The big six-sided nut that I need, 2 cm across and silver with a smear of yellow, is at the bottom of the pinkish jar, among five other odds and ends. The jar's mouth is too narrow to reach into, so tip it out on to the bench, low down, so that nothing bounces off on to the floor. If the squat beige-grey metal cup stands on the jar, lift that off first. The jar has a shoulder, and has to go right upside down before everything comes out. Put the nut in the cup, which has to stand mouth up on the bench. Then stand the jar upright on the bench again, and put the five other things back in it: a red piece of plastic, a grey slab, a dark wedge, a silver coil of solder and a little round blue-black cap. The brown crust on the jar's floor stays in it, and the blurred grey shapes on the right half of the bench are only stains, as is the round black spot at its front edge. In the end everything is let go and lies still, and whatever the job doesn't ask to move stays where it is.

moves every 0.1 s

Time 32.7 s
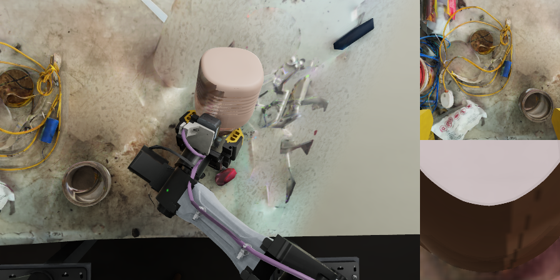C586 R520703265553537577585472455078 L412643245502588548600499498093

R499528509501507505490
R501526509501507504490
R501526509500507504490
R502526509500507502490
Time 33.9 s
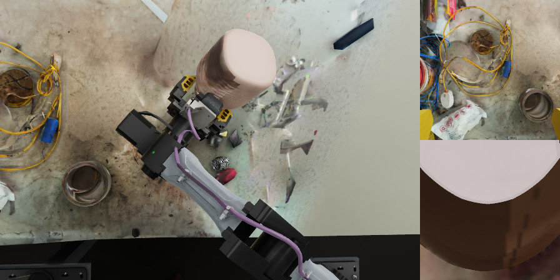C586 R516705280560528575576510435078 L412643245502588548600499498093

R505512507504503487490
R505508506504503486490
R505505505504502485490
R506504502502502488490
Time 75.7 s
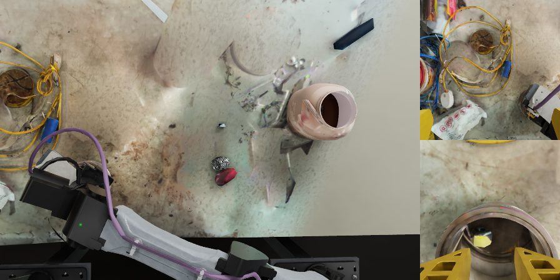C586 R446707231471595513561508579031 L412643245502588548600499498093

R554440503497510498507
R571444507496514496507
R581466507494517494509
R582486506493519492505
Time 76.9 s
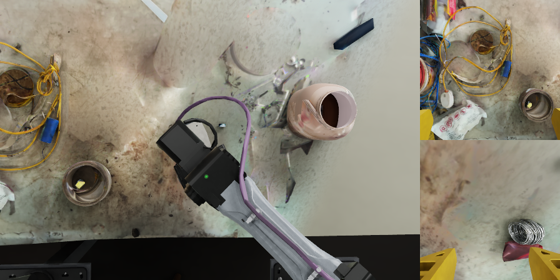C586 R512704239500600500592500539055 L412643245502588548600499498093

R537504503499516499500
R528501500499513500500
R515497498501509501500
R506494496502506502500
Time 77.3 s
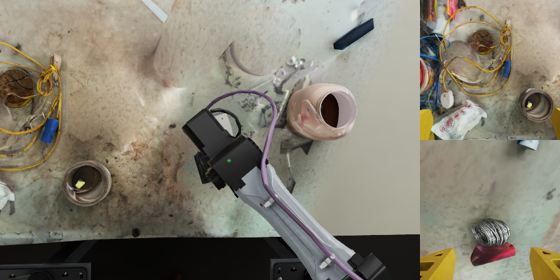C586 R521707241502600497596499528056 L412643245502588548600499498093

R502493496502504502500
R502492496502503502500
R502493495502503502500
R502493495502503502500
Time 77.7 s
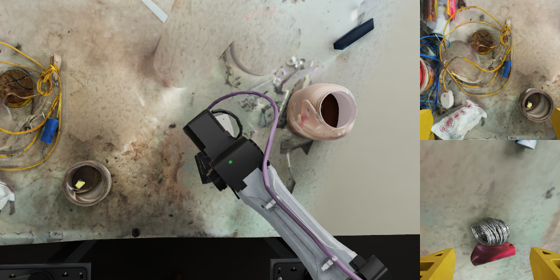C586 R521707240502600498596499527056 L412643245502588548600499498093

R502494496502503502500
R500496498
hold
R500502499
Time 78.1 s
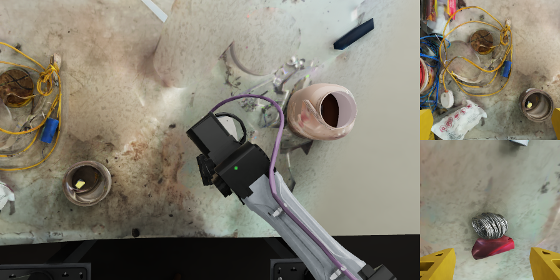C586 R521705240500600500597500525056 L412643245502588548600499498093

R500502499
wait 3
R499503500499498500500
R498505500499496500500
R498512501499495500500
R498518501499493500500
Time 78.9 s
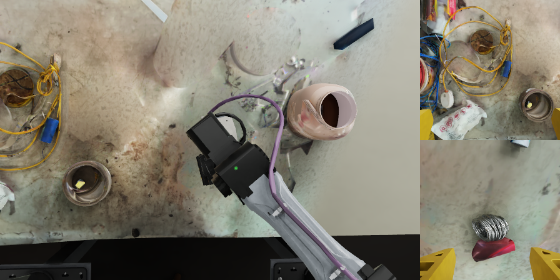C586 R521706240500600500597500525056 L412643245502588548600499498093

R499525500498494499500
R499530500498495499500
R499532501498496499500
R499533500498496499500
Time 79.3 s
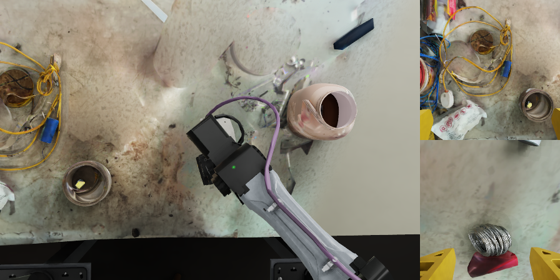C586 R521711240500600500596500527056 L412643245502588548600499498093

R498527501498496499500
R498522501498497499500
R498517501498497499500
R500514499498497499500
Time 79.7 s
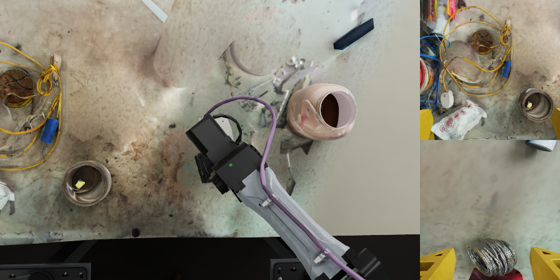C586 R521715241499600501596501527056 L412643245502588548600499498093

R501513498497497499500
R501512497497497498500
R501511497497497498500
R501511497497497498500
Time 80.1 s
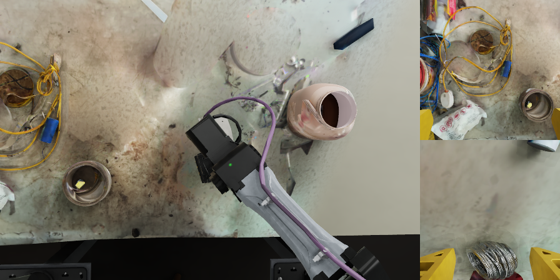C586 R521716241499600501596501528056 L412643245502588548600499498093

R501510498497497499500
R500506498
R500502499
hold
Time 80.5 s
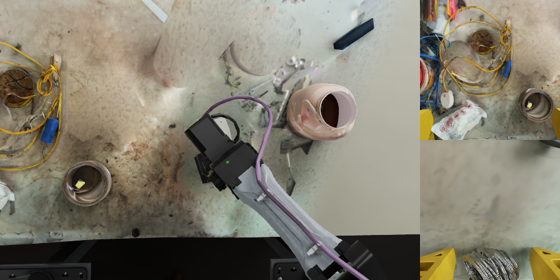C586 R521718240500600499595500530056 L412643245502588548600499498093

hold
R500500500500501500460
R500500500500501500460
R500488500500501500461
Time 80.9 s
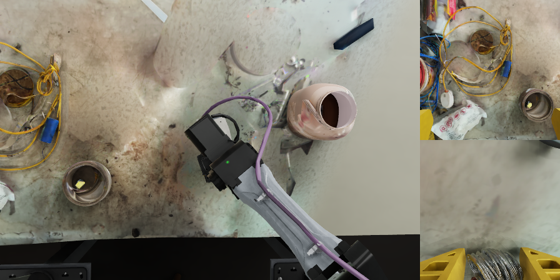C586 R521718240500600499595500531039 L412643245502588548600499498093

R501475500500501500461
R505450505501503500461
R509426512502505502490
R519412523506510504490
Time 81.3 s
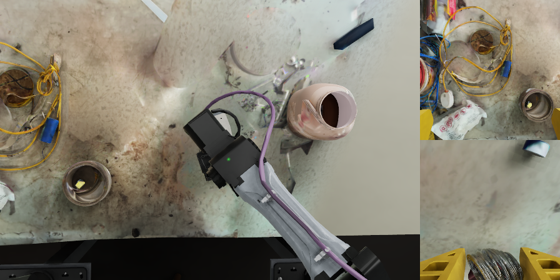C586 R521708243500600500596500529039 L412643245502588548600499498093

R531408529507514505490
R540413529506516504490
R542419527505516503490
R545426523504516502490
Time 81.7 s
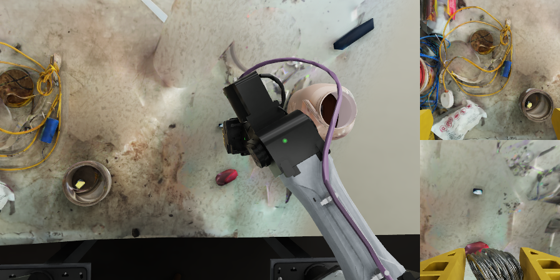C586 R531684258495599510599504512039 L412643245502588548600499498093

R549430521504517502490
R557446516502519501490
R563462513499520500490
R567487505495520499490
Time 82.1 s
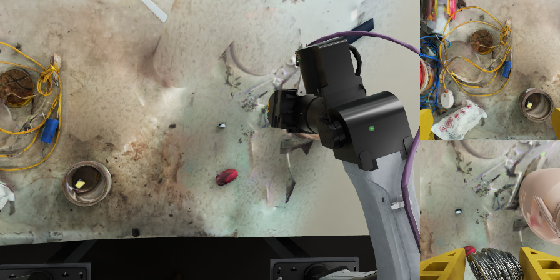C586 R550667267495598517599507491039 L412643245502588548600499498093

R567502501494520499490
R560510497494518499490
R553513495495516500490
R538509496497512500490
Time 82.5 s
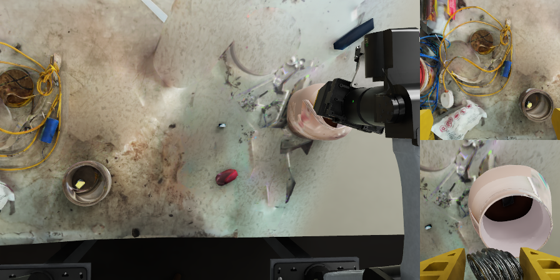C586 R571671267499599510595504469039 L412643245502588548600499498093

R526504499499509500490
R512499501501504500490
R504497501
R502497501
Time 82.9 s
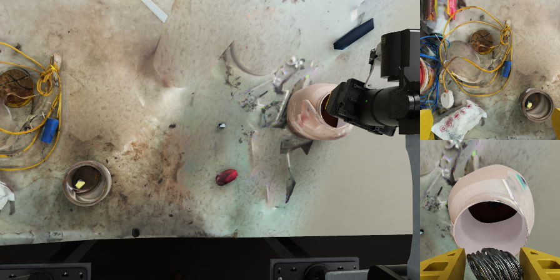C586 R575672267500600509593503465039 L412643245502588548600499498093

R501497501
R501497501
R501497501
R501497501
R501497501
R501497501
R500497501
R500498501
R500498500
R500498500
R500498500
R500498500
R500498499
R500498499
R500498499
R500498499
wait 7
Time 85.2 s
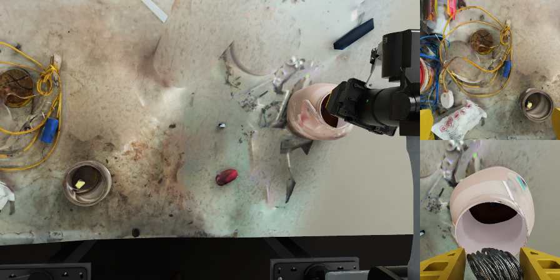C586 R575672267500599510593504465039 L412643245502588548600499498093

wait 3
R500504500
R500507501
R500512501
R500516503
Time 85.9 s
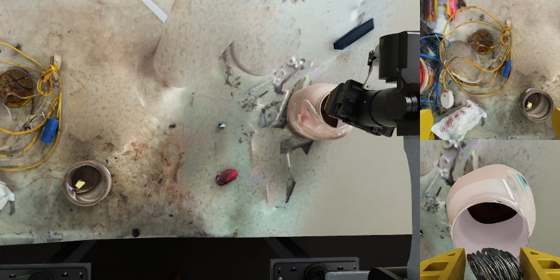C586 R575674266500600509593503464039 L412643245502588548600499498093

R500515504
R500512505
R500505505503500500514
R500501505503500500510
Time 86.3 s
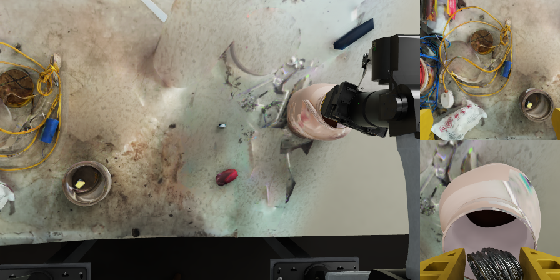C586 R575678266500600508593503464045 L412643245502588548600499498093

R500498504503500500509
R500499503
hold
hold
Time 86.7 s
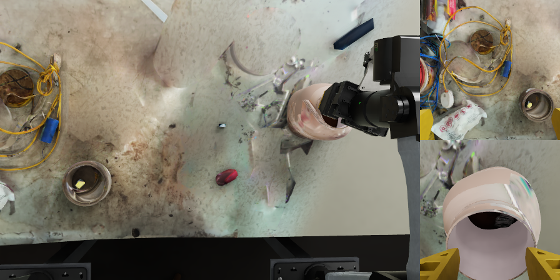C586 R575678267500599511593504464049 L412643245502588548600499498093

hold
hold
R500488500
R500475500
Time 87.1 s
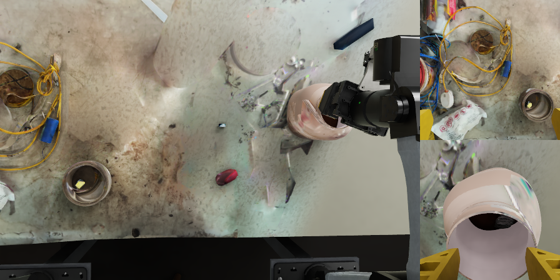C586 R575678267500599511593504464049 L412643245502588548600499498093

R490461494501487499500
R480456486500473497500
R469475473496459495500
R461488466495448493500
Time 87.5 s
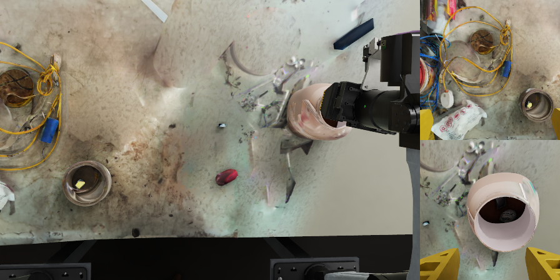C586 R569665266499599516599504486049 L412643245502588548600499498093

R460503464496443493500
R462514465496442492500
R464524470496441493500
R463528478498440494500
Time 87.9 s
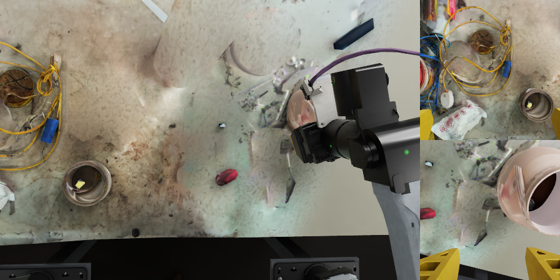C586 R557670254498600509592499539049 L412643245502588548600499498093

R463532482499440495500
R462533483500440495500
R462534483501440496500
R462535484501440497500
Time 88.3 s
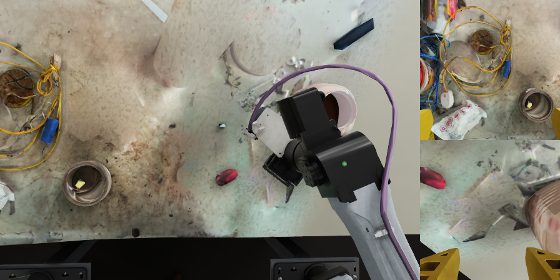C586 R546682245498600503556498583049 L412643245502588548600499498093

R463536484501440498500
R462536485501440498500
R462537484500440498500
R461538483500440498500
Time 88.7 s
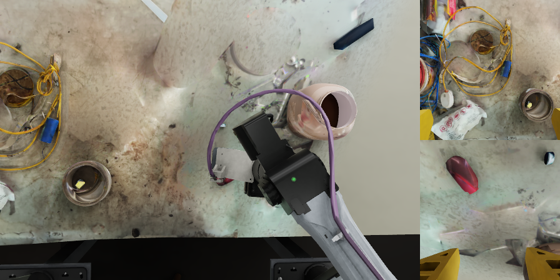C586 R535692239498600502503498600049 L412643245502588548600499498093

R465538485499444498500
R469539486497449497500
R477533490497460496500
R483527492497469497500
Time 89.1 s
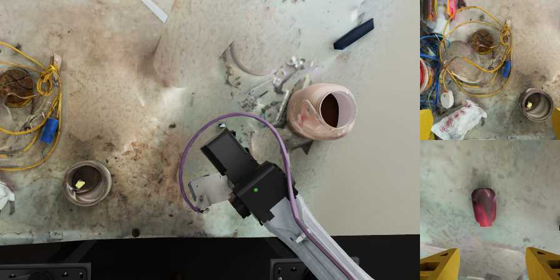C586 R526701234498600502460498591049 L412643245502588548600499498093

R491519494498479497500
R496514496497487497500
R499512496497491497500
R500512495496494496500
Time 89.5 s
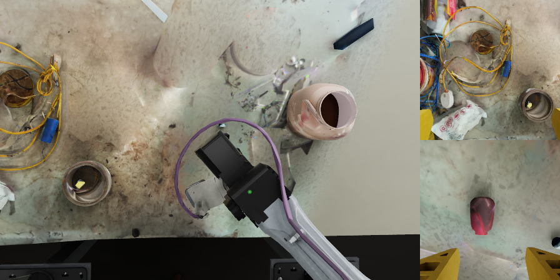C586 R524702235497600503451496587049 L412643245502588548600499498093

R500512495496495496500
R501512494496495496500
R501509495497496497500
R501505497498497498500
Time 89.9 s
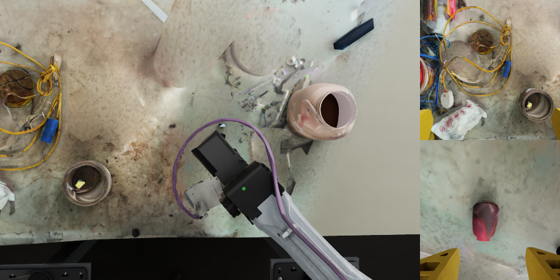C586 R524704234499600500447499585049 L412643245502588548600499498093

R501502498
R501501498
R501500498
hold
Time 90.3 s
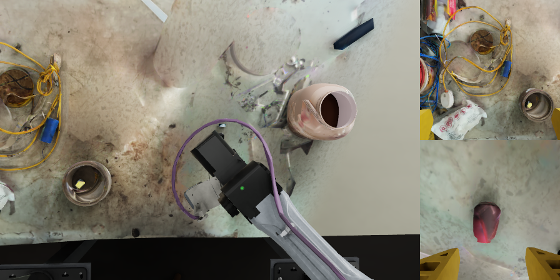C586 R524705233500600500446500584049 L412643245502588548600499498093

hold
hold
hold
hold
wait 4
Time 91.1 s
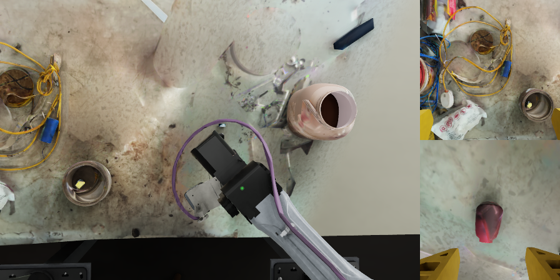C586 R524705233500600499446501584049 L412643245502588548600499498093

hold
R500502499500504500500
R500504498500508500500
R500511496500511500500
R501517496500513500500
R499523498501510501500
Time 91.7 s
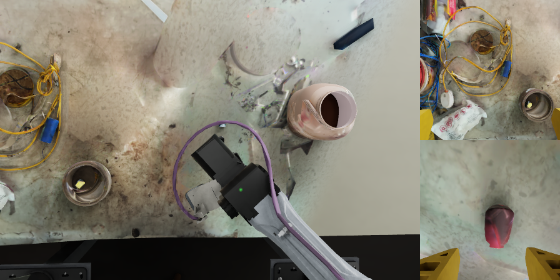C586 R525708230502600497453504588049 L412643245502588548600499498093

R496525503503507502500
R494526506503505502500
R493524507503503503500
R493519508504503503500
